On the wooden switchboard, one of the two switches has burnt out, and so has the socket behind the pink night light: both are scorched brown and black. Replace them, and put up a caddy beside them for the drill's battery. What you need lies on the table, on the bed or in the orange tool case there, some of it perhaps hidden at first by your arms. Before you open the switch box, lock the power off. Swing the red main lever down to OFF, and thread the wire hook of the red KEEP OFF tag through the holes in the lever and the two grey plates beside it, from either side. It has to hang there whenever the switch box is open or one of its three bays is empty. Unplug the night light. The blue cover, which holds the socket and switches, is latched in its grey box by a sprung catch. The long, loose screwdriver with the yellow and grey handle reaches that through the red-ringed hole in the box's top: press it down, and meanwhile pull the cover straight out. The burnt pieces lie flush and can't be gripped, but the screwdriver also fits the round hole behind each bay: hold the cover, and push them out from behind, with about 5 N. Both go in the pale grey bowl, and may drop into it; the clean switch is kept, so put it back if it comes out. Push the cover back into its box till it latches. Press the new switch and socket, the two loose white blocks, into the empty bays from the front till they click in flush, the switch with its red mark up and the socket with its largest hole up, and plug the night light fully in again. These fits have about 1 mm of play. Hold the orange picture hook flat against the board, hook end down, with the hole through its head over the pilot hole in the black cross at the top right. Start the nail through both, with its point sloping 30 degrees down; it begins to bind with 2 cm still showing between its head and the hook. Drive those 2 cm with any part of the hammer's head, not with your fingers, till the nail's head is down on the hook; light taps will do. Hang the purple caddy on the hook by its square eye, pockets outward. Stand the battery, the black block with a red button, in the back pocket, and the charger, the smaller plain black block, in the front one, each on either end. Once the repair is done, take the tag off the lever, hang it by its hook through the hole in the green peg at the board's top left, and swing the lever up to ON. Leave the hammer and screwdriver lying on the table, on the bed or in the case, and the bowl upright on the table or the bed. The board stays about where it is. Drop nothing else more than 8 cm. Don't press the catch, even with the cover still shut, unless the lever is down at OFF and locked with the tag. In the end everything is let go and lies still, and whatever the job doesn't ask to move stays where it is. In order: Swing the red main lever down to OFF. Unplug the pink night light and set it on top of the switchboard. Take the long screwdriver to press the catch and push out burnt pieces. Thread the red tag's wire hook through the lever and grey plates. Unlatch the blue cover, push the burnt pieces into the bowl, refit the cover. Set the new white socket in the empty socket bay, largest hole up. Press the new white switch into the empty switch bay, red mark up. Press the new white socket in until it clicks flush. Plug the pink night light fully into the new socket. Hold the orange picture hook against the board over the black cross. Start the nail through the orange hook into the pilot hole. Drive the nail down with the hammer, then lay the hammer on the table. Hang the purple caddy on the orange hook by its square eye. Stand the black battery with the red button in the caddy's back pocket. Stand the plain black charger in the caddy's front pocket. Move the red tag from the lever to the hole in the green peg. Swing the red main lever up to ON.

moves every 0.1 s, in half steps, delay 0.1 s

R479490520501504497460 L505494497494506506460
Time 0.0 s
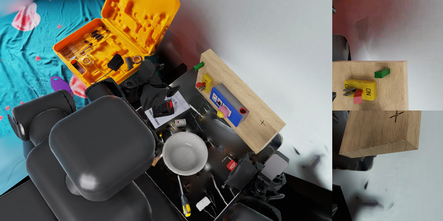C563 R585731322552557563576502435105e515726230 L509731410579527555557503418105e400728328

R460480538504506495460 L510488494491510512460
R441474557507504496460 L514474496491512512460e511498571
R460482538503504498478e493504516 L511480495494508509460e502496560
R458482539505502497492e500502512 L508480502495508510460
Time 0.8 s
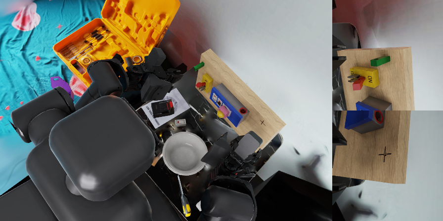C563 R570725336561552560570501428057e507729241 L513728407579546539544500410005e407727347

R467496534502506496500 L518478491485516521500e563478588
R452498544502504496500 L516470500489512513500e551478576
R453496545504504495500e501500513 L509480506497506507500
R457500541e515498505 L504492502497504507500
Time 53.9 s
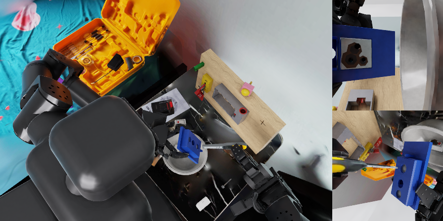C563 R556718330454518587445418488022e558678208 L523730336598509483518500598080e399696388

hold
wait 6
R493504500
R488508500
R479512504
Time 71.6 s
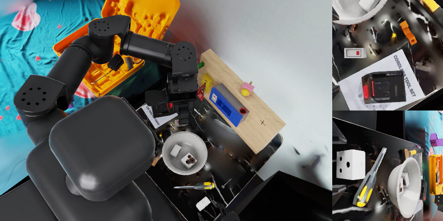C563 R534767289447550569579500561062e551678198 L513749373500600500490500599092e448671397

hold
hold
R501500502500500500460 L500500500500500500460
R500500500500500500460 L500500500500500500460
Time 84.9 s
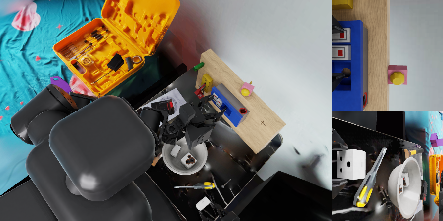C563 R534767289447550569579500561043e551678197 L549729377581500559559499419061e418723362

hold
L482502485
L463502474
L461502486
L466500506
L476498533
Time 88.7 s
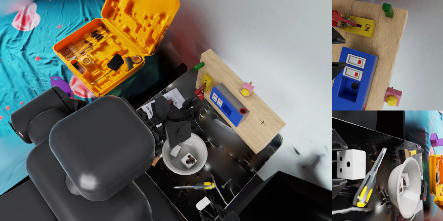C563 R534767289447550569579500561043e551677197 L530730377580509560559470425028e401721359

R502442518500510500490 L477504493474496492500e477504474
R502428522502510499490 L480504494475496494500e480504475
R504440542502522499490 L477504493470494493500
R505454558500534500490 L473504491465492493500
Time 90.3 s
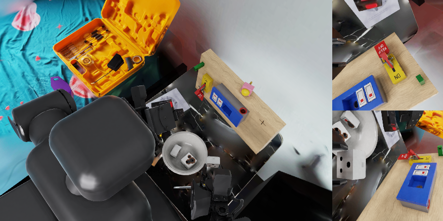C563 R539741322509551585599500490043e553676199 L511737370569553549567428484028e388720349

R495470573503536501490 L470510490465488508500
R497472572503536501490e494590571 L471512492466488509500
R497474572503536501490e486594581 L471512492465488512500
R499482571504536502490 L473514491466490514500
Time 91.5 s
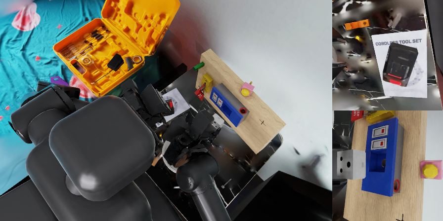C563 R542732357565550557567499425043e541715246 L492749363533594507583468546028e396713370

R509498523501508502490 L477512493479494522500
R510498513e477514512 L488508496488496515500
R511496514500504500490e474516511 L493508500492496510500
R509502511 L492508498491496508500
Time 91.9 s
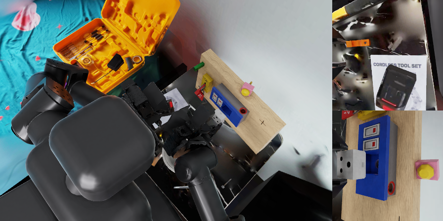C563 R544731361568550554563500422043e537717251 L487752361519598495584487553028e402703383

R510500513500504500490 L491506501491496508500e510482520
R508500514 L492504502494496509500e514478522
R508498514500504500490e478510514 L494502501495496508500
R510498513e475512513 L493504497493498507500
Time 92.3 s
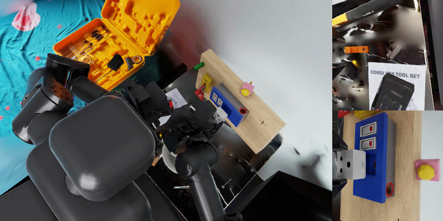C563 R546731363569550552561499421043e534718254 L485753361513599489583495556028e404700386

R504502510501504502490 L496504498493498504500
R502502503 Le507486512
Le508486514
hold
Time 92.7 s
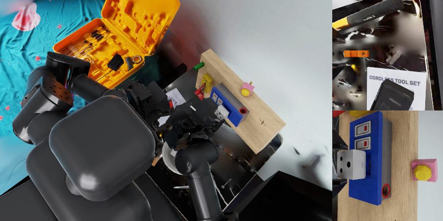C563 R547731364570550551559500420043e532720255 L484754360510598486582500557028e404699387

hold
hold
R503502505
R508504509
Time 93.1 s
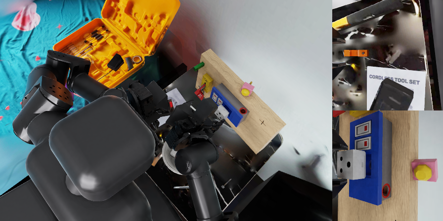C563 R547731364570550551559500419043e532720255 L484754360510598486582500557028e405699388

R512500512
R515496512
R516496514e493502507
R515498512e490504506
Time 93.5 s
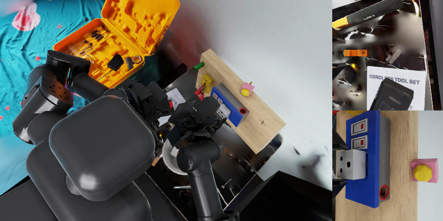C563 R549731366570550551559500419043e532719257 L484754360510598486582500557028e405699388

R512500509
R512502509
R509500506
R510500505
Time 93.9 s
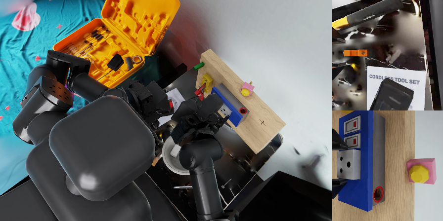C563 R551731368570550551559500419043e531720258 L484754360510598486582500557028e405699388

R512500509
R510500508
R505500504
hold
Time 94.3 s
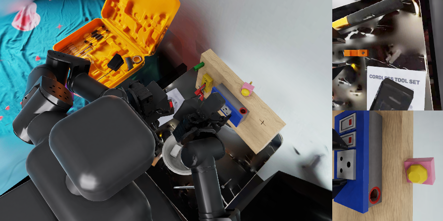C563 R553731369570550551559500419043e531719259 L484754360510598486582500557028e405699388

hold
hold
R501500502500500500534
R501500502500500500534
R503500501500500500530
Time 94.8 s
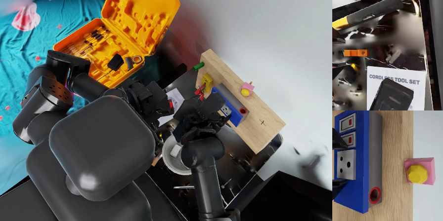C563 R553731369570550551559500419055e531719259 L484754360510598486582500557028e405699388

R501500502502500499512
hold
hold
hold
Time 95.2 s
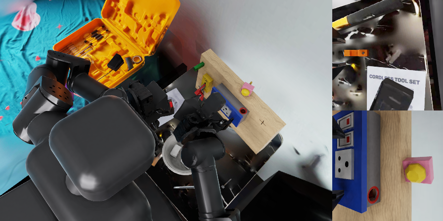C563 R553731369570550551559501419076e531719259 L484754360510598486582500557028e405699388

hold
R480502486
R463500474
R475504464
R501508460
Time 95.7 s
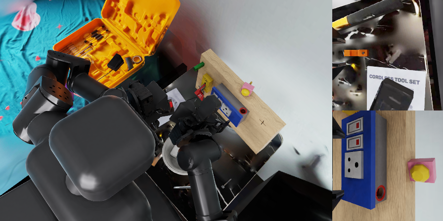C563 R549731366570550551559501419076e530720256 L484754360510598486582500557028e405699388

R533510459
R545508466e503504458
R536504475e495506473
R525502494
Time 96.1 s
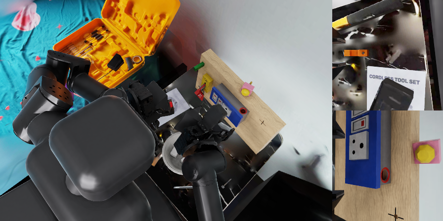C563 R554733360570550552559500419076e532721249 L484754360510598486582500557028e405699388

R523500511
R526498515
R518494515
R515496512
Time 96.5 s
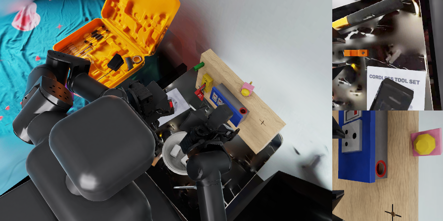C563 R559734361570550551559500419076e532720249 L484754360510598486582500557028e405699388

R515496512
R509496506e494502509
R505496504e491504505
R498496497
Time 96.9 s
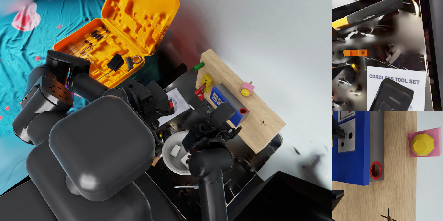C563 R560734362570550551559500419076e532720250 L484754360510598486582500557028e405699388

R493496493
R490496492
R488498491
R488498491
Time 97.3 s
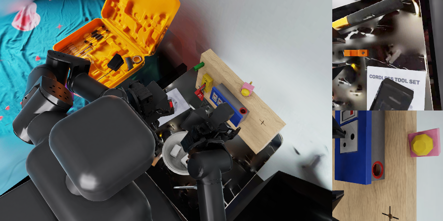C563 R559733361570550551559501419077e531721250 L484754360510598486582500557028e405699388

R490500492
R497500495
hold
hold
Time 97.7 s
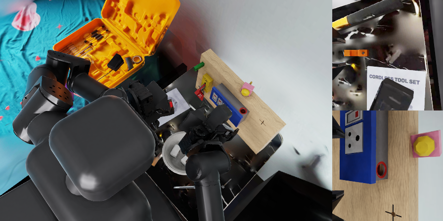C563 R558733360570550551559501419077e530721249 L484754360510598486582500557028e405699388

hold
R485472491502494496480
R469444484506488494480
R485412502509482492486
R511394522511480491500e529482513
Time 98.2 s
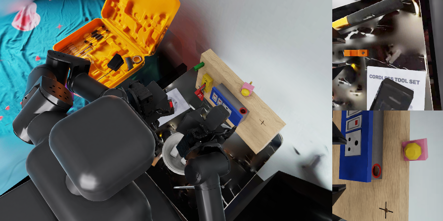C563 R554726359568547556564501423059e532720247 L484754360510598486582500557028e405699388

R535382535517478485500e538474516
R537386541518474484500
R538408540517472482500
R541418540519472481500
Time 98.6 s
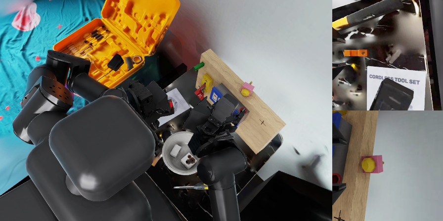C563 R558706366559535573577502437057e540715248 L484754360510598486582500557028e405699388

R530456522510484489500
R516484504
hold
hold
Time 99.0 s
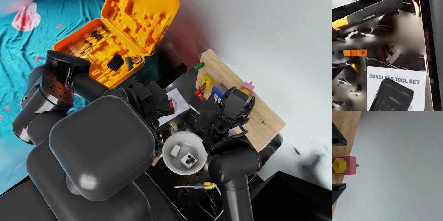C563 R562698370553526580583501444057e546711247 L484754360510598486582500557028e405699388

hold
R511512514
R519520524501500497500
R518524526
R511520522
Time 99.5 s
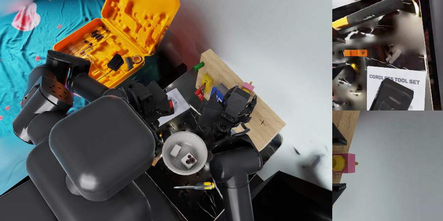C563 R565701372554526580583500444057e546711248 L484754360510598486582500557028e405699388

R508514516
R507510515
R506508513
R506508513
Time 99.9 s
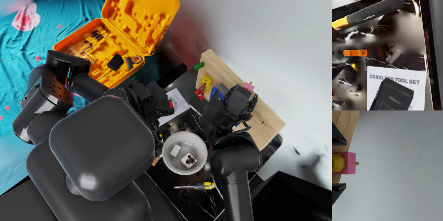C563 R567704375554526580583500444057e546711249 L484754360510598486582500557028e405699388

R506508513
R503508512
R504506510
R500502507
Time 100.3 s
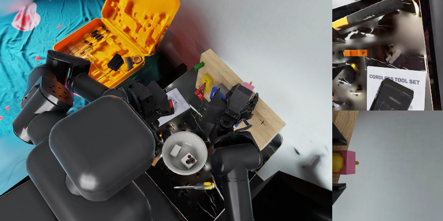C563 R569706377554526580583500444057e546711250 L484754360510598486582500557028e405699388

R500498504
R498498504
hold
hold
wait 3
